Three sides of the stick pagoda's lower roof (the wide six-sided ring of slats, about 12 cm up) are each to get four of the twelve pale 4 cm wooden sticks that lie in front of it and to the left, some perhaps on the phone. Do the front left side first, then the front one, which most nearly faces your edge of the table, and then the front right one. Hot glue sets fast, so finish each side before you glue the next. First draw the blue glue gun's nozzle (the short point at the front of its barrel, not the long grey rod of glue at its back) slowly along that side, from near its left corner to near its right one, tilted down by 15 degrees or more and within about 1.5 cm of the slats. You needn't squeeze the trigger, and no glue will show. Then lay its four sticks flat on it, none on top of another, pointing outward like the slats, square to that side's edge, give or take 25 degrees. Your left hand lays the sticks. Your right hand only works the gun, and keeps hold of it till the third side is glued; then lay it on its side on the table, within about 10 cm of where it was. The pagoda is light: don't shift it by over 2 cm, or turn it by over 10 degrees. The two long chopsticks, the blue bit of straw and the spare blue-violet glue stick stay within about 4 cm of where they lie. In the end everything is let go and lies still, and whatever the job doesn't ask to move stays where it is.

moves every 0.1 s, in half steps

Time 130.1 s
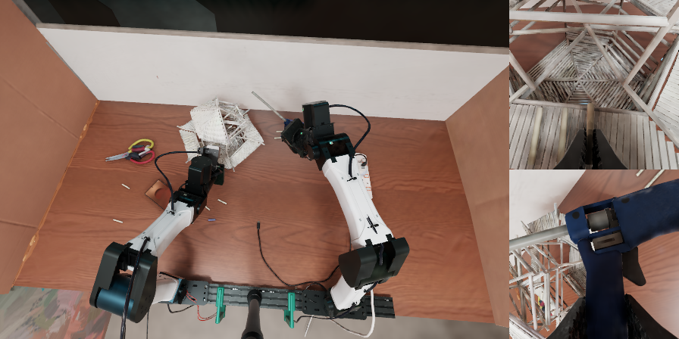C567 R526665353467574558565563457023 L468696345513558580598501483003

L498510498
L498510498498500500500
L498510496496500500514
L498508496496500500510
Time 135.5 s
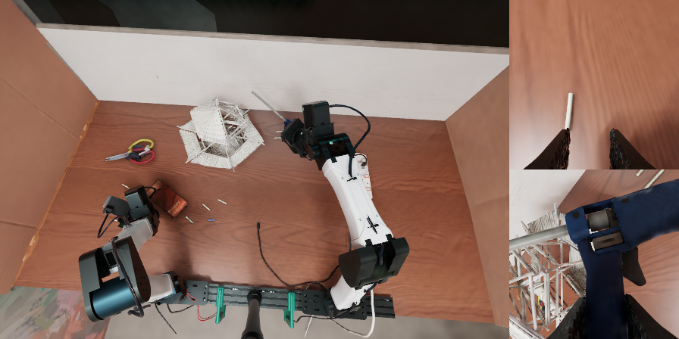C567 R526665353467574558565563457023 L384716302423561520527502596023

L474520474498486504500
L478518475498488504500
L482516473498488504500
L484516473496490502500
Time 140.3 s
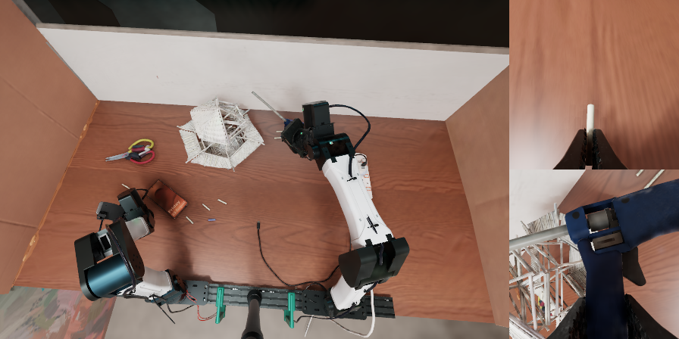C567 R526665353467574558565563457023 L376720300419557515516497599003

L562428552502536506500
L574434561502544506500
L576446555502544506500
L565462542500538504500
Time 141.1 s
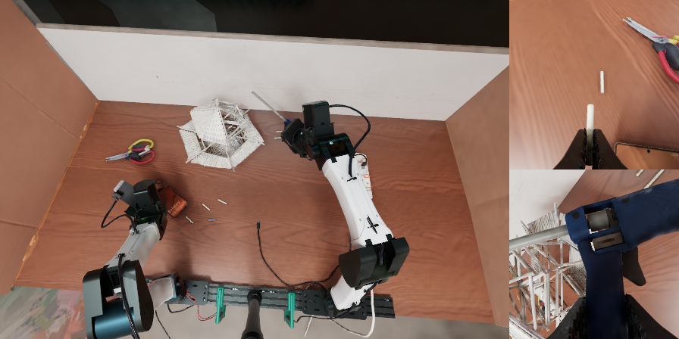C567 R526665353467574558565563457023 L397704316430553547553494585003

L574472525498538506500
L570472523500534506500
L572472521498536506500
L575472519498536504500
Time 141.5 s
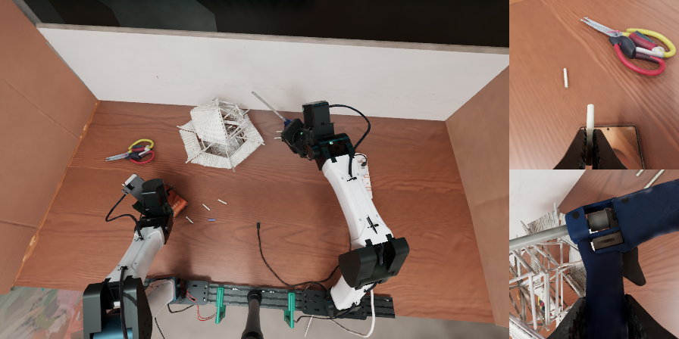C567 R526665353467574558565563457023 L407699320438552559567495574003

L570470521500534504500
L572464523504536506500
L578458527504538506500
L574458523504536506500
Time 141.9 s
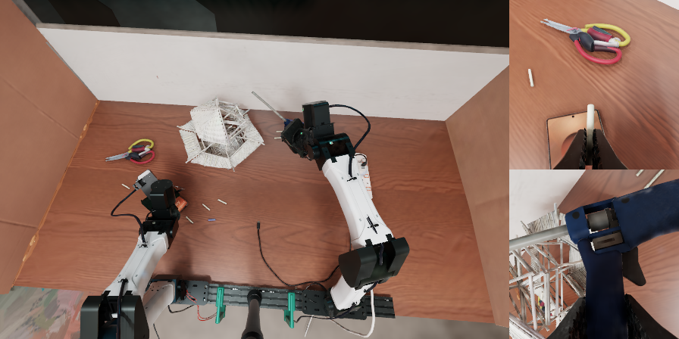C567 R526665353467574558565563457023 L418696323450551570579496561003

L576454525506538506500
L582448528508540505500
L578448527508536505500
L580452527506538504500
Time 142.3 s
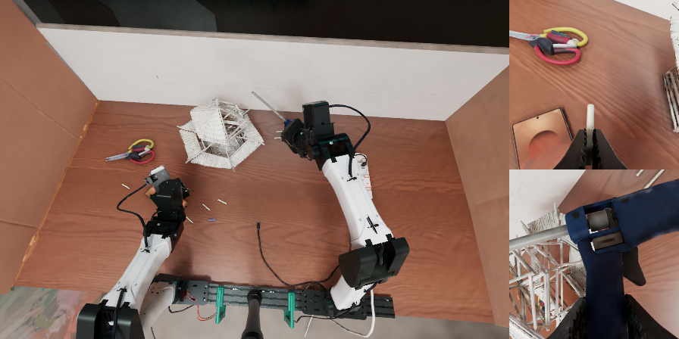C567 R526665353467574558565563457023 L430692326462550578589496545003

L586454526506538504500
L580456525506536504500
L584458524506538504500
L588464524504540504500
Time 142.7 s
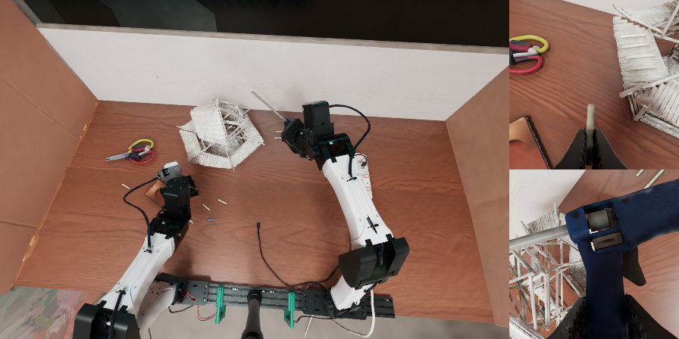C567 R526665353467574558565563457023 L441688329477549584596496529003

L586470522502538504500
L588480524500540506500
L592488524496542506500
L586490522498538506500
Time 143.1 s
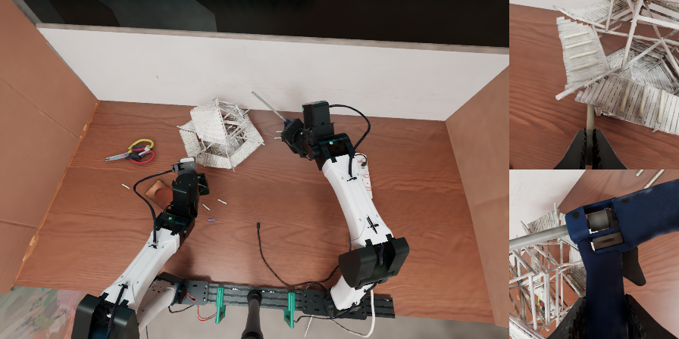C567 R526665353467574558565563457023 L454687332492550586599498510003

L586492524498538504500
L582498524498536504500
L580498525498534504500
L565492520502528504500
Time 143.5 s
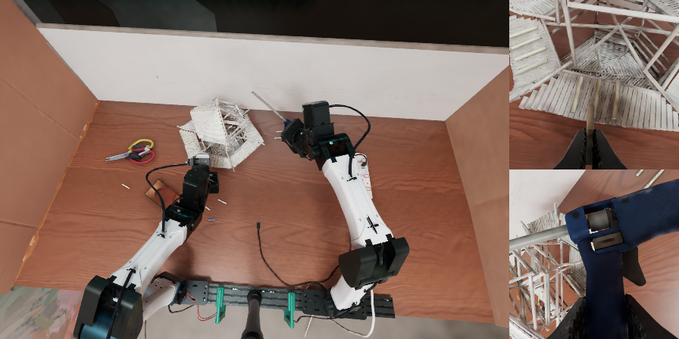C567 R526665353467574558565563457023 L464690335504555584600500495003

L552494521502522502500
L540496521504518502500
L536498522504514502500
L533496518502512502500
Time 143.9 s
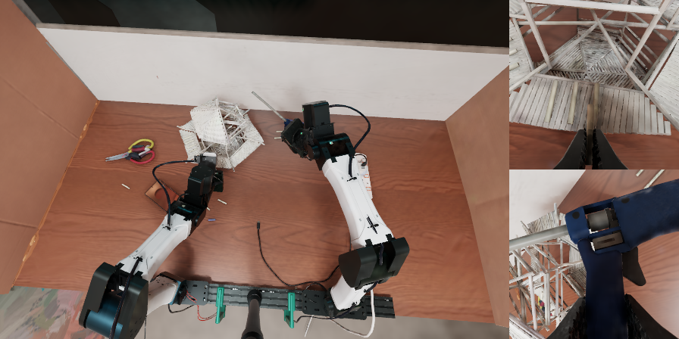C567 R526665353467574558565563457023 L467693338508556582599501489003

L531492516504512500500
L529490516504512500500
L529492516504510500500
L527492516504510500500
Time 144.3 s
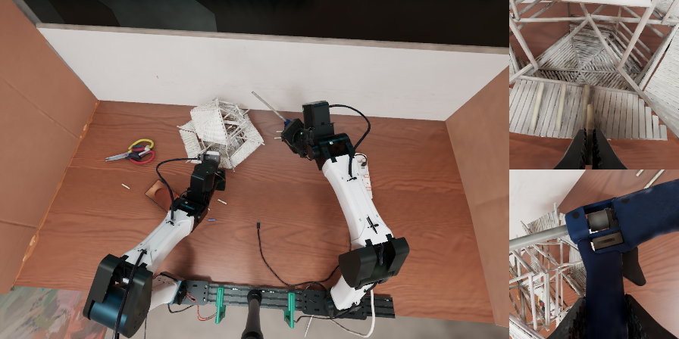C567 R526665353467574558565563457023 L469695340510558581599501487003

L525490514506510500500
L523484510506508500500
L521482509506506500500
L519480509506506500500
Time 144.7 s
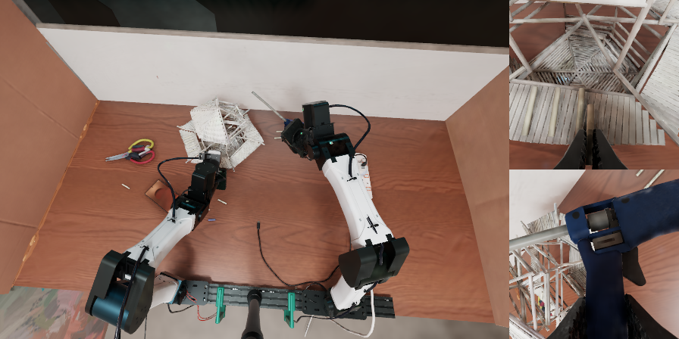C567 R526665353467574558565563457023 L470695340511557581599501486003

L519482507506506500500
L518484505506506502500
L516484505506506502500
L512486505504504500500
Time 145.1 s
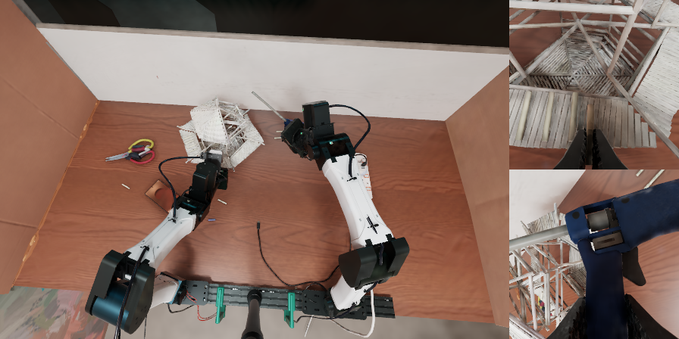C567 R526665353467574558565563457023 L471694341513556582599501484003

L508490503
L504496502
hold
hold
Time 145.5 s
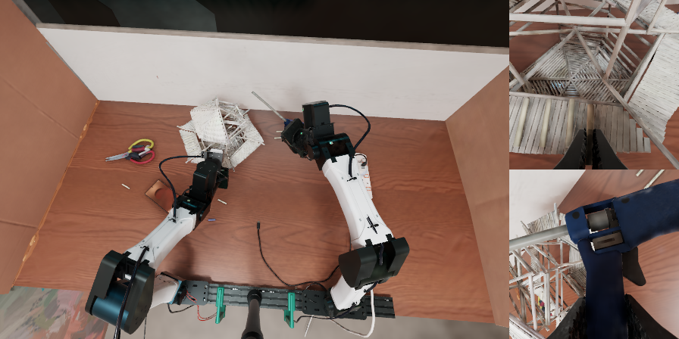C567 R526665353467574558565563457023 L472693341513556582599501483003

hold
L502504506502500500500
L505506512
L505512512502500500500
L505510512
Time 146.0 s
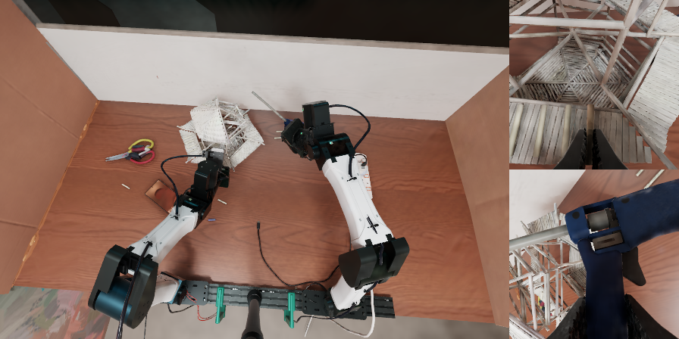C567 R526665353467574558565563457023 L473694343514554583599501483003

L503510508
L500512504
R503498492498494504490 L500510500
R507496483494486506490 L498512498496500502500
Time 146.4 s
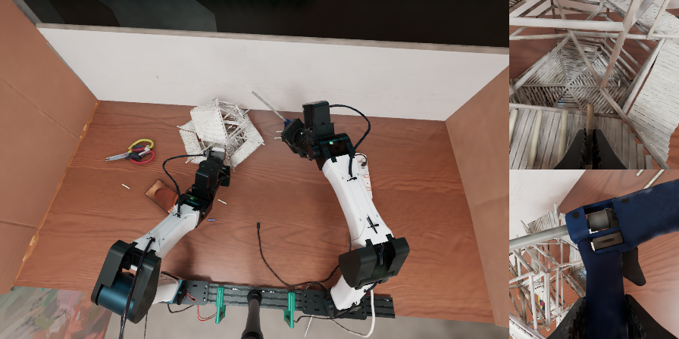C567 R527665353466575557565563457023 L473695344514553583599501483003

R508492475493478511490 L498516496
R506484472495472512490 L498516496
R498472470501468516490 L498512496496500502514
R494464466503464518490 L498508496496500500510
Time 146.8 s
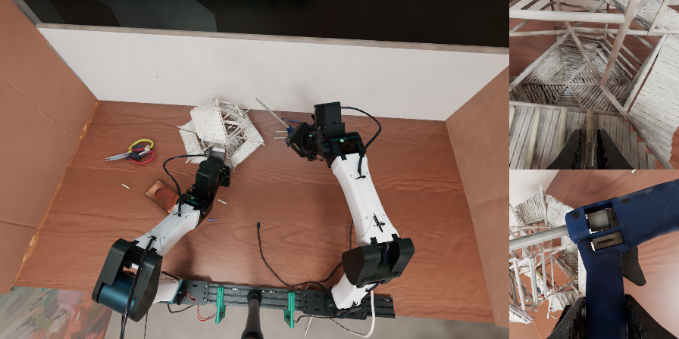C567 R530667349457577548566563458023 L473696344514554583599501483012

R489458461505462520490 L498508496
R487452459507460522490 L498506496
R479446457510456525490 L498506496
R475442454512454527490 L498506496
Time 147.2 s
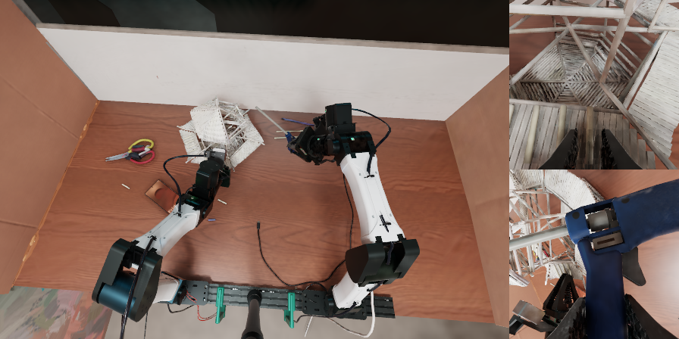C567 R530666343444574536566567466023 L473697344514555582598501483013

R465442456512454529490
R457446455512454531490
R447450458510452535490 L498492498502500500500
R443458458507452538490 L498480500506500498500
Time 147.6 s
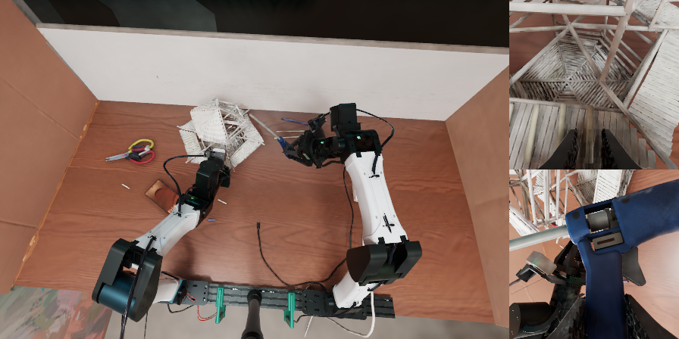C567 R525661335428566524562575479023 L473697344514555582598501482013

R435464462507450540490 L498466498510500497500
R429470465509450541490 L498454498512500495500
R419470463513448541490 L498446498514500495500
R411468460515448543490 L498448498514500495500
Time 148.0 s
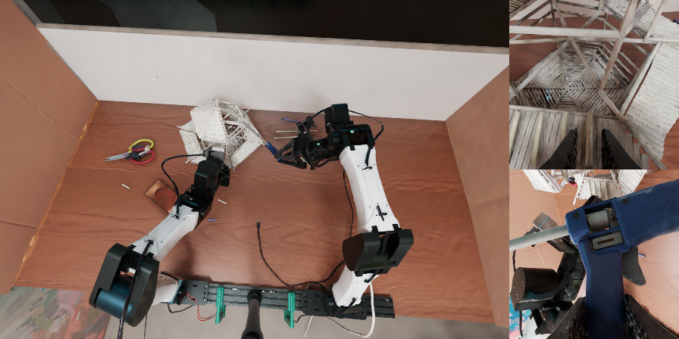C567 R517660330416554506553584491023 L473693344515552584598501482013

R405468462511450547490 L483456483512494495500
R409472466505454550490 L468458470510490497500
R420478477497464550490 L440462470510480497500
R431480487495474548490 L414478478508470497500
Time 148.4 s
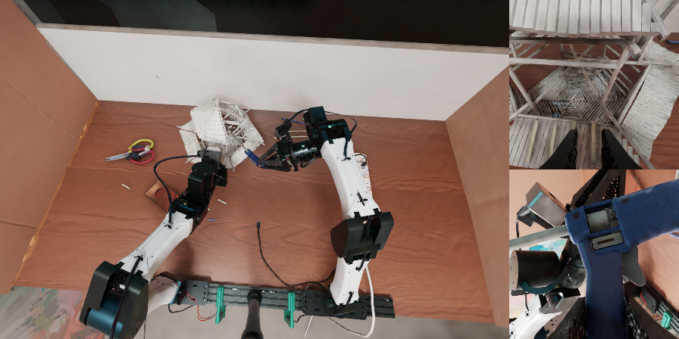C567 R505660325408538487539592498023 L471684342514546588599499485013

R445476492493482543490 L411496486504468498500
R454484497500484536490 L403502489502464498500
R456496505510484531490 L401500491504462498500
R461504509514486525490 L407498490504464500500
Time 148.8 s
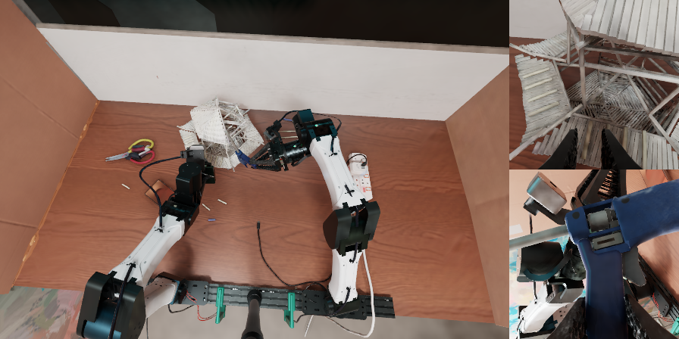C567 R499662326406527481528596501023 L458682342501544590600498500013

R470506508517488517490 L403500489504462500500
R478504507521490511490 L399502487504462500500
R484498507523492508490 L405506486504464498500
R486498503517494507490 L405512485502464498506
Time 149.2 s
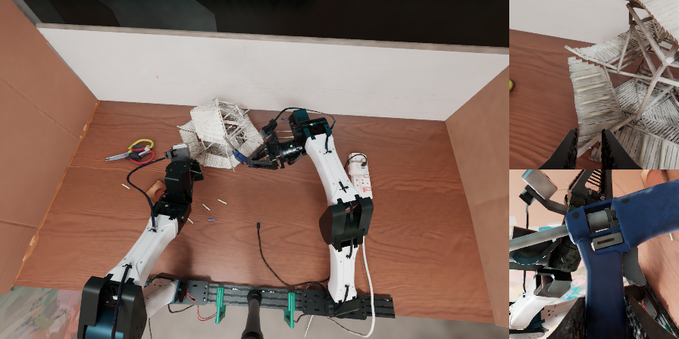C567 R498664328406527480526596510023 L445682343486542590599498517015

R486498499509496507490 L403516485502462498506
R486496497505496508490 L409520484502464498500
R487496491498496506490 L411534482498464500500
R487496489496496506490 L408550480492464499500
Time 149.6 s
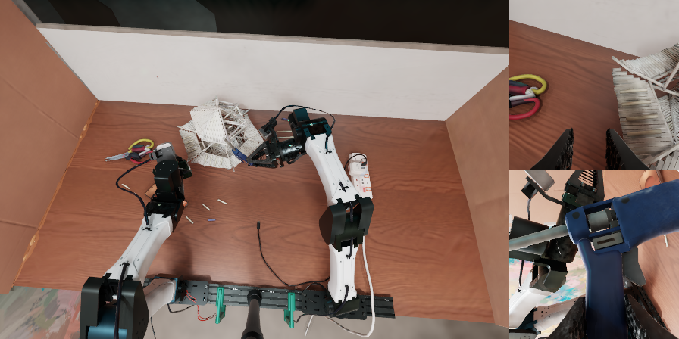C567 R497664329406528481525596514023 L433682343472541587595496532019

R487496489496496506490 L414556478490466499500
R489496491496496506490 L414558476492466499505
R494496494496498506490 L414560474492466499505
R498496500498500506490 L422560473490468499500
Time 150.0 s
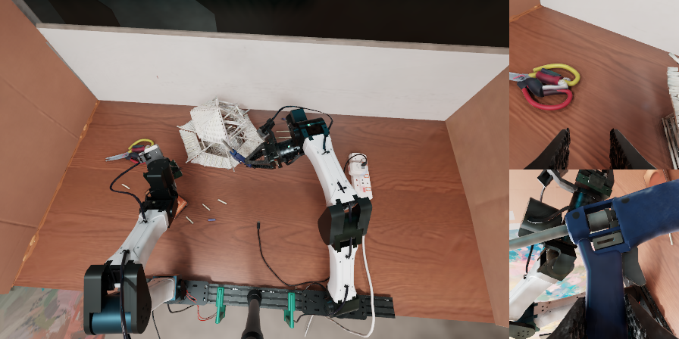C567 R496664328406526479524596514023 L420688342460544580589497546023

L422562469490468499500
L420560469492466499500
L424560467492468499500
L423562465490468499500
